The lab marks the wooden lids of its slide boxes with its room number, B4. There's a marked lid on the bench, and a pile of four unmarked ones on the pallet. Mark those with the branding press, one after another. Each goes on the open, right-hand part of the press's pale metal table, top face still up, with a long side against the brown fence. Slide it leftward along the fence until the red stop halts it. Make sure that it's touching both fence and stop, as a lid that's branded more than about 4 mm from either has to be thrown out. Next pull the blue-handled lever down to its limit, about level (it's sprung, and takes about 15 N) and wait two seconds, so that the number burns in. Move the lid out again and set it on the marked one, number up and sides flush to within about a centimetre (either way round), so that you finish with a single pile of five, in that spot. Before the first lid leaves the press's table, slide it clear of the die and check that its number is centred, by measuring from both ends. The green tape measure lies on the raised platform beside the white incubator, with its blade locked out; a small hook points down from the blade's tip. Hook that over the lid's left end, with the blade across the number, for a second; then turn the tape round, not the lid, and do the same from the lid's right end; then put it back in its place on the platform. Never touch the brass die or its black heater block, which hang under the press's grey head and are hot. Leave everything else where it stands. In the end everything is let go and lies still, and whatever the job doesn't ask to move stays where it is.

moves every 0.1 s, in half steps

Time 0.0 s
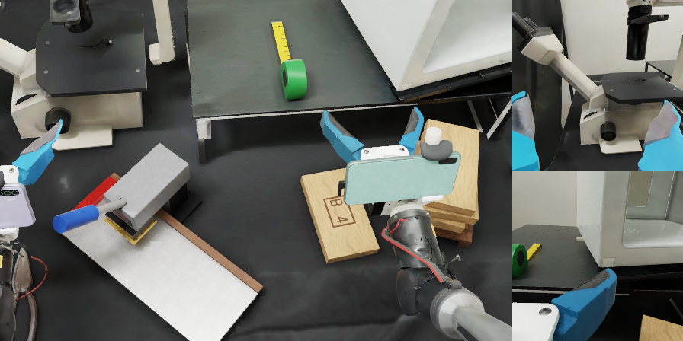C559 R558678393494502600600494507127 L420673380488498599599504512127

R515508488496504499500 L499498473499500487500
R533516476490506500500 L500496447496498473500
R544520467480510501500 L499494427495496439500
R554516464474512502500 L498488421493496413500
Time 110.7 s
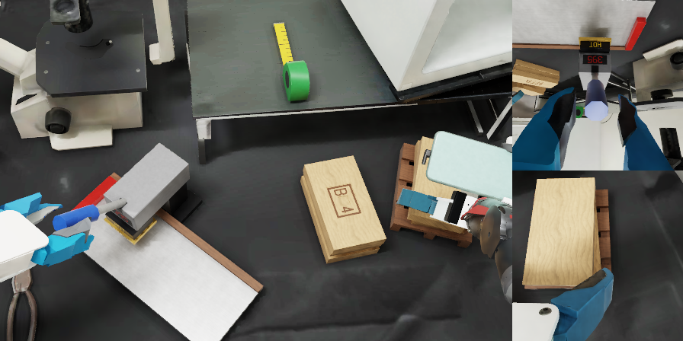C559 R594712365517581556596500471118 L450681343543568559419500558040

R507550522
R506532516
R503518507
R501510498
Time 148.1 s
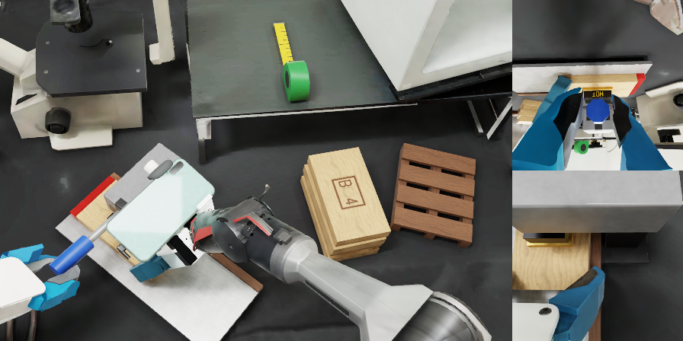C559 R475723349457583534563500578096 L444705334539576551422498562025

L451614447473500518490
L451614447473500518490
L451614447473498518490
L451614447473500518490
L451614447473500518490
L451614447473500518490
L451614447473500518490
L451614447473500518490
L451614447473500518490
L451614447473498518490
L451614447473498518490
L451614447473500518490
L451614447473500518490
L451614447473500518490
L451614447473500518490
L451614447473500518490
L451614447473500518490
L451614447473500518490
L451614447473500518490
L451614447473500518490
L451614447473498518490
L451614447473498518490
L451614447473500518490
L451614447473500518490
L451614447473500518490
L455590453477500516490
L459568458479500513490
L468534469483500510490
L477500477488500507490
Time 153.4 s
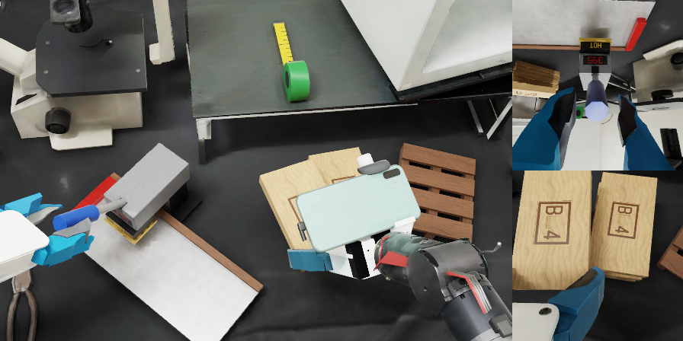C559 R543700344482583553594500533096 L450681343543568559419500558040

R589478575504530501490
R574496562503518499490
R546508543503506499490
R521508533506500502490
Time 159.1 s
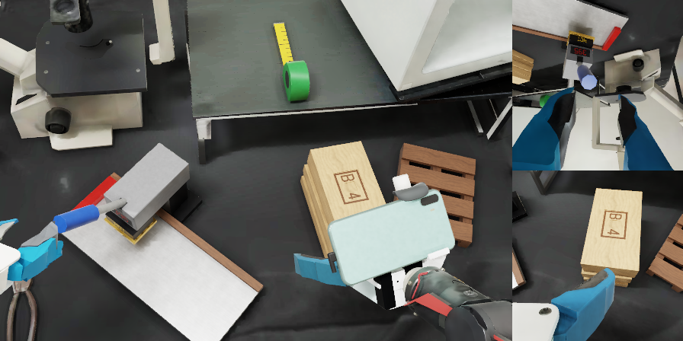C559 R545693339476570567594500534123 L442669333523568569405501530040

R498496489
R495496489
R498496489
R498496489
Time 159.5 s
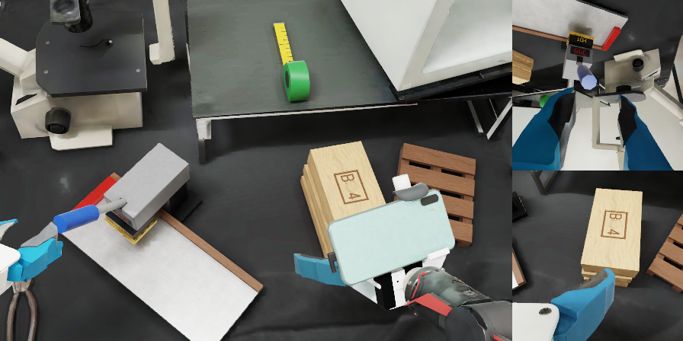C559 R545693339475570567594500534123 L442669333523568570405501530040

R497496491
R497496491
R498496489
R498496489
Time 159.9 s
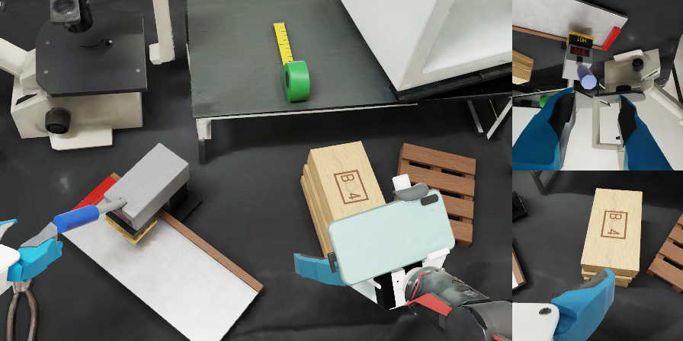C559 R545693339475570567594500534123 L442669333523568570405501530040

R495496489
R495496489
R495496489
R497496491
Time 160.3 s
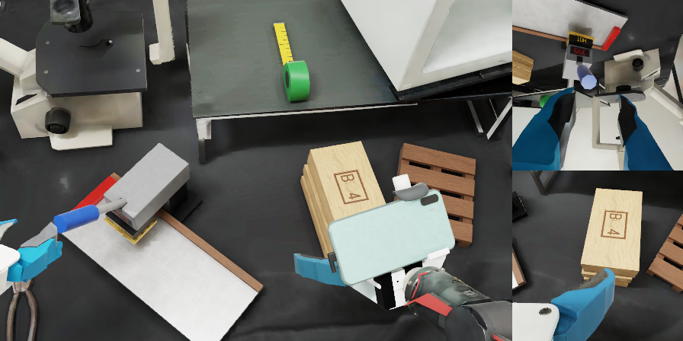C559 R545693339475570567594500534123 L442669333523568570405500530040

R497496491
done
